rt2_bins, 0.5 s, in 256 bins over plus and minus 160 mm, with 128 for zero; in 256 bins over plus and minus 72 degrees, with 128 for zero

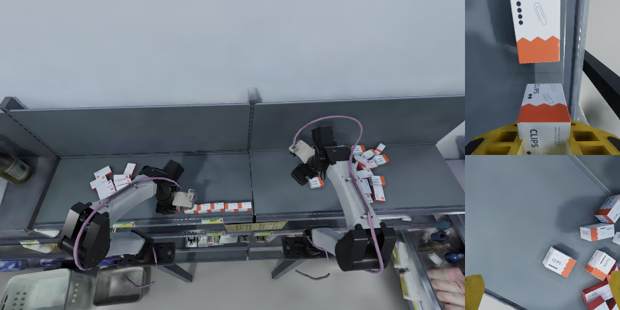R 253 -306 170, 39 1 -92, 61 -75 25, 93. L 161 221 51, -2 1 -100, -100 1 2, 19. Camera -178 -18 953, 54 -1 -84, -4 -100 -1

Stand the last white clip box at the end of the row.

0 128 128 128 128 128 128 1 128 126 124 128 128 128 255
